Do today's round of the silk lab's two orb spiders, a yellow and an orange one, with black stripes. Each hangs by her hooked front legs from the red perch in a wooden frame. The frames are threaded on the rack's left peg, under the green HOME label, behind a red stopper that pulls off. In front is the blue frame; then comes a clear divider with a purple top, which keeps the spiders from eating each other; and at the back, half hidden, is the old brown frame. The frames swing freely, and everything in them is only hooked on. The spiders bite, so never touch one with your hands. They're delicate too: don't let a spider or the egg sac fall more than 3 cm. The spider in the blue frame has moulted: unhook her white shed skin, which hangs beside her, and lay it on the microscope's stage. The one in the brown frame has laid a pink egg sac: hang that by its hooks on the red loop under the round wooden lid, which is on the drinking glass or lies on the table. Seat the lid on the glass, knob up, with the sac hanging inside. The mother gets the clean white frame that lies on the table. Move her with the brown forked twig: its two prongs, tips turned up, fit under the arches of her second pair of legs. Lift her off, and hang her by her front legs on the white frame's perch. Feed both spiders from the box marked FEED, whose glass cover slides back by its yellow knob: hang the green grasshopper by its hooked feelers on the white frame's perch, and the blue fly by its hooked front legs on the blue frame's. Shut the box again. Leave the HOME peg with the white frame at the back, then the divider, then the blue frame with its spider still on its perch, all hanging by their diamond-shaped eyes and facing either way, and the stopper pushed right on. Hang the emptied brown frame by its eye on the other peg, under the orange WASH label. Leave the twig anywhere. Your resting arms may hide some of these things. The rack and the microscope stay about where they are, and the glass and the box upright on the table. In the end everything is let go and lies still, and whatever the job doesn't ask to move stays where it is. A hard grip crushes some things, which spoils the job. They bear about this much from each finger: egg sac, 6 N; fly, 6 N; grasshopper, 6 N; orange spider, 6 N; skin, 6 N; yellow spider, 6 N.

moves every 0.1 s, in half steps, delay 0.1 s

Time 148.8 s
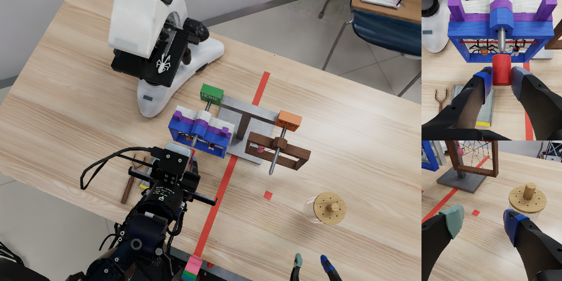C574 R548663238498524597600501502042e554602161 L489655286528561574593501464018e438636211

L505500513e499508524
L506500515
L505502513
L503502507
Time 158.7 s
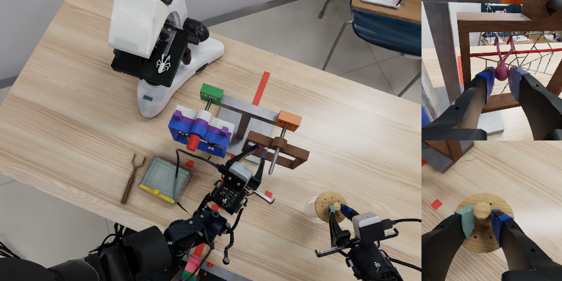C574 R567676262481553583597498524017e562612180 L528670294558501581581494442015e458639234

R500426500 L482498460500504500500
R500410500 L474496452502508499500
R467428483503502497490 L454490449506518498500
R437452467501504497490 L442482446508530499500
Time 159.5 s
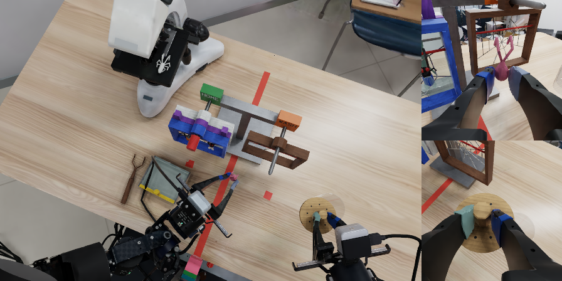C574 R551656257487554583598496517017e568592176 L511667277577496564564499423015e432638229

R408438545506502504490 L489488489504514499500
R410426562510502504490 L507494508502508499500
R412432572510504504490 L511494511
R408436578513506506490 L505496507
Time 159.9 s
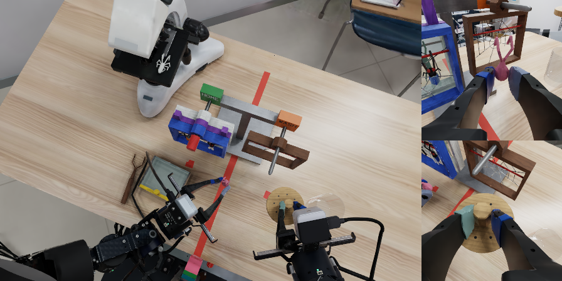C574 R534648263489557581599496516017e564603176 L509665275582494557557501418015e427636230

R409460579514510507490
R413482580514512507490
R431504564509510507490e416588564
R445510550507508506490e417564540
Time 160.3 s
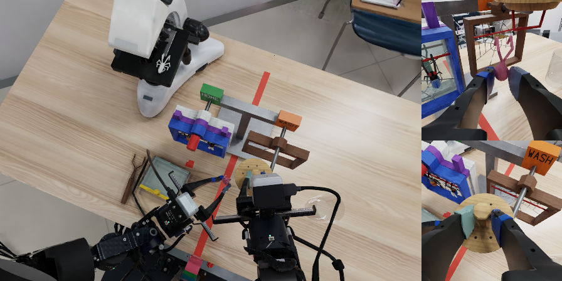C574 R519644277496553585600496508017e553626189 L509665275582494556557502418015e427636231

R470508527504508505490
R484504509
R496500501
hold
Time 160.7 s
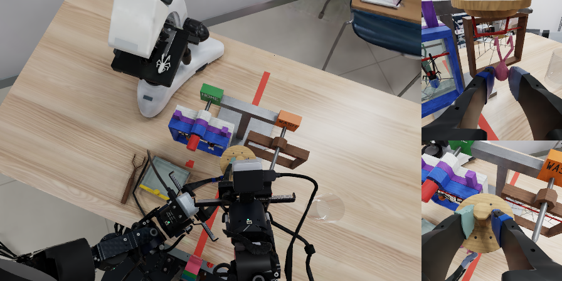C574 R514645282498551586600498504017e544633193 L509665275582494556556501417015e427636231

hold
hold
hold
hold
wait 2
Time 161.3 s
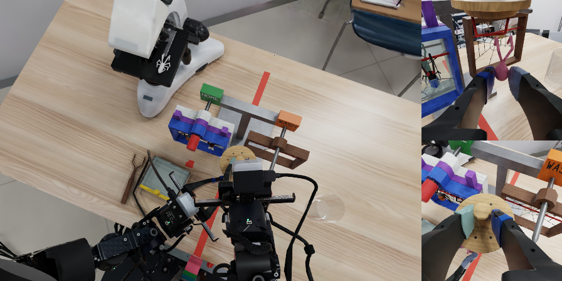C574 R514645282498551586600498504017e544633193 L509665275582494556556501417015e427636231

L506496510
L512492519499498498500
L517490526
L517494527
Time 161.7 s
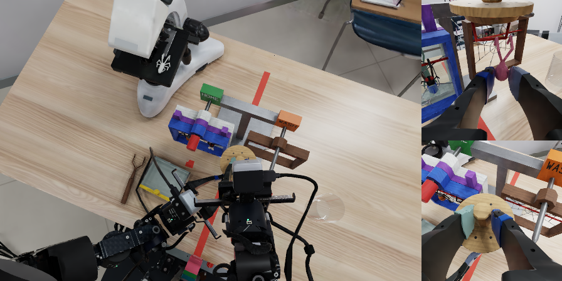C574 R514645282498551586600498504017e544633193 L511664277583494556556501417015e428636232

L517496527
L517498527
L509500518
L501500508
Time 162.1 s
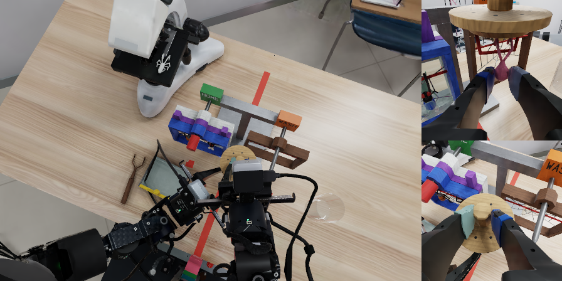C574 R514645282498551586600498504017e544633193 L515664281582493556556501417015e431638234

L499512503
L499524503
L499518503
L499506503
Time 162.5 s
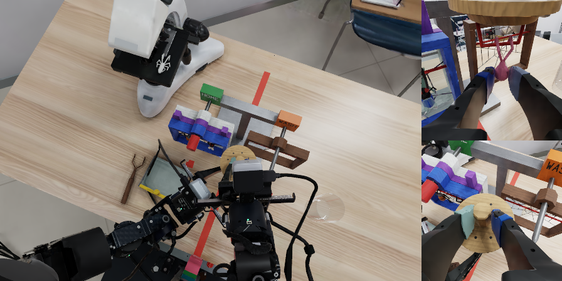C574 R514646282498551586600498504017e544633193 L515666282582493556557501418015e433638234

hold
hold
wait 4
L498502501500500500510
L498502501500500500510
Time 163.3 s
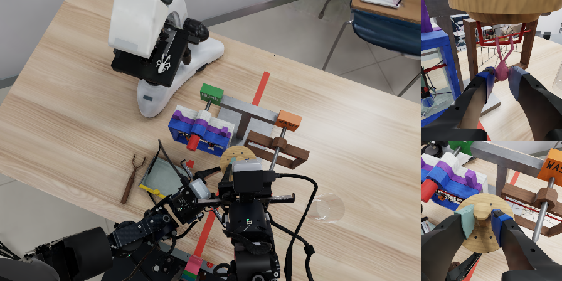C574 R514646282498551586600498504017e544633193 L515666282582493557557501418017e434638234

L500500500502500499506
hold
hold
hold
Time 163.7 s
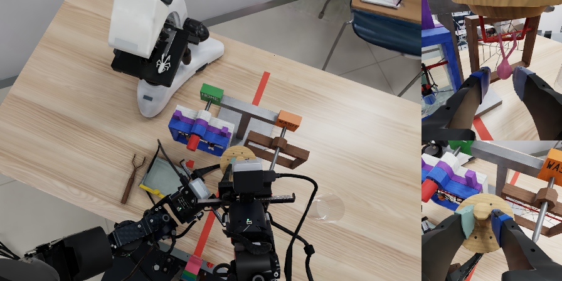C574 R514646282498551586600498504017e544633193 L515667282582494557557501418024e433638234

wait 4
L482500488
L464500475
L439498471495500509500
Re479508491 L425494474493500514500
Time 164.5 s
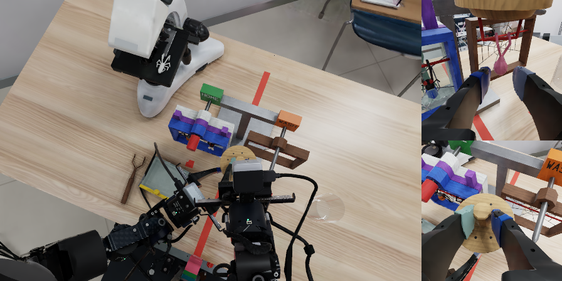C574 R514646282498551586600498504017e543633193 L511666279582493556557501418024e429636233

Re476510488 L411476488487502520500
R497502499 L402470498481504527500
R503504475 L398458504481504529500
R506504455 L403458500480506530500
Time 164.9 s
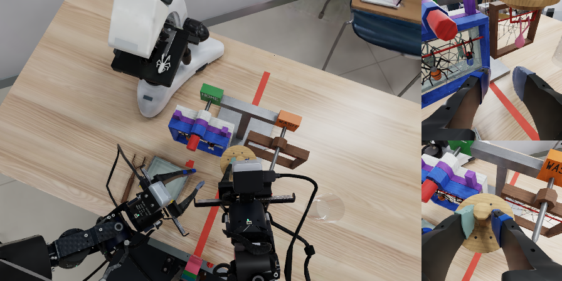C574 R513645281498550586600498504017e542633190 L492663278582513555556501417024e411624232

R517508429498500501490 L411462499481506527500
R525508417e507454394 L420468500484506524500
R559514422e524430393 L436476496487506520500
R590518434496500501490 L447480496488506520500
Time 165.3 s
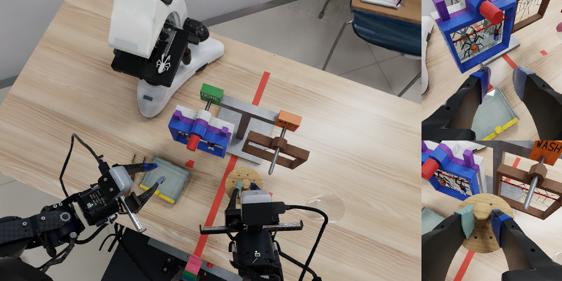C574 R517646269496550587600501504017e545626178 L474656279579535550554500416024e397603239

R620516461 L473488496494504511500
R624514481497500493490 L494496496
R628512492499500492490 L502500495
R627512494498500494490 L500500496
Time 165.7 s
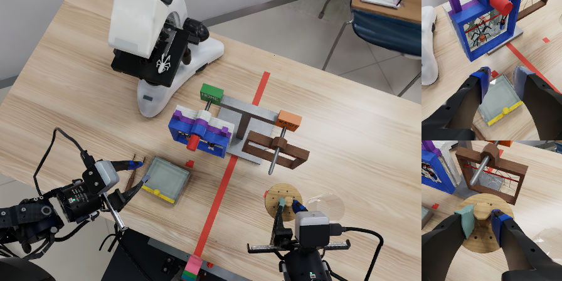C574 R538648263496550587600503503017e554611167 L469654279577542548552501415024e396592245

R621512495498500494490 L500500496
R611510497
R589512497
R573514499
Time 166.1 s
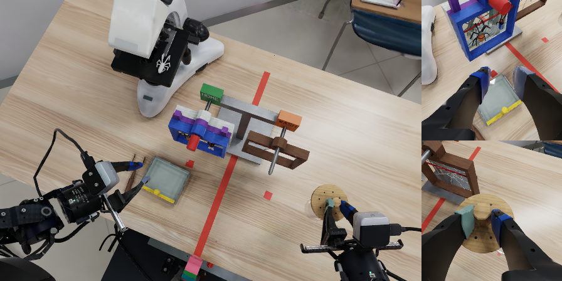C574 R560651263497551586600501503017e559604168 L469654279577542547552501415024e396591245

R541518501
R518526501
R500518500
R498504501
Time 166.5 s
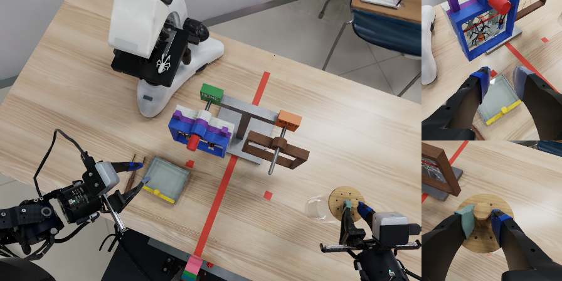C574 R568655263498551586600499502017e560604170 L469654278577542547552501415024e396591245

R496498500
hold
hold
hold
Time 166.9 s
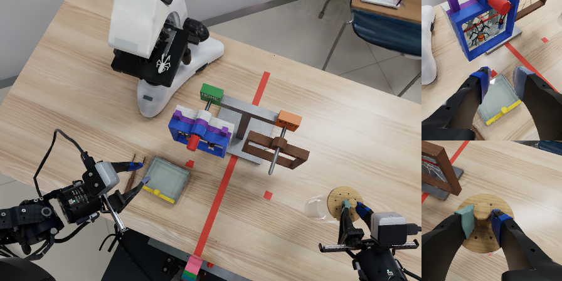C574 R567655263498551586600500503017e560605170 L469654278577542547552501415024e396591245

hold
hold
hold
hold
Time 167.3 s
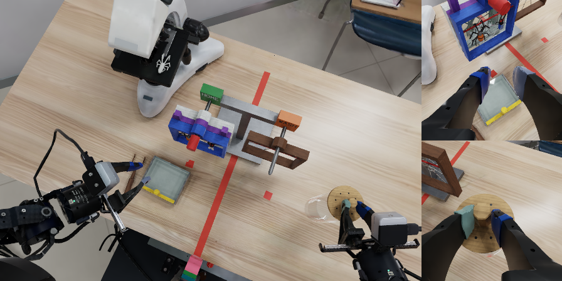C574 R567655263497550586600500503017e560605170 L469654278577542547552501415024e396591245

hold
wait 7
R504522500
R508544499
R506564500
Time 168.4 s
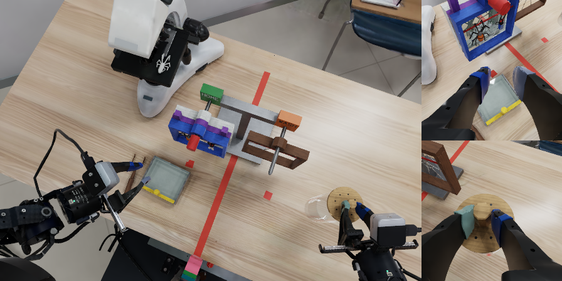C574 R568658262497551586600499504017e559607170 L469654278577542547552501415024e396591245

R504568505
R502564506
R500554506
R500538506
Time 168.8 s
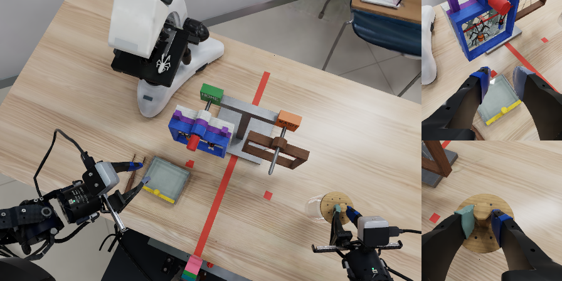C574 R569671262497551586600499503017e556614173 L469654278577542547552501415024e396591245

R500528506
R502512506
R501504504
R501502502500500500521
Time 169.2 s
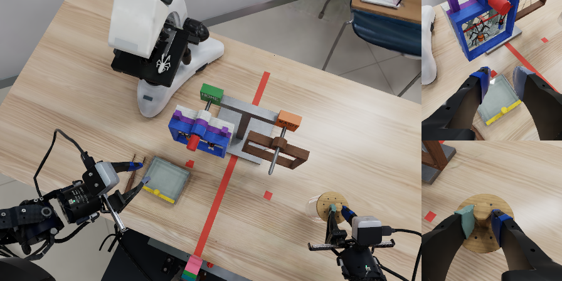C574 R569675262497550586600500503017e555618175 L469654278577542547552501415024e396591245

R501500502500500500521
R501502502498500501516
hold
hold
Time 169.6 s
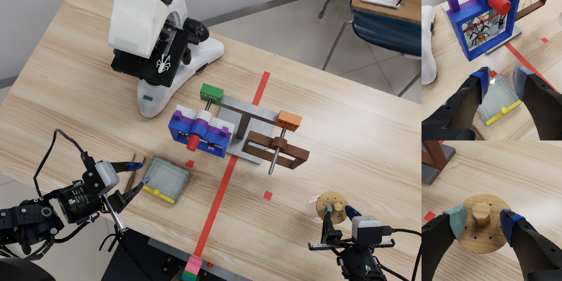C574 R569675262497550586600500503036e555618175 L469654278577542547552501415024e396591245

hold
hold
hold
hold
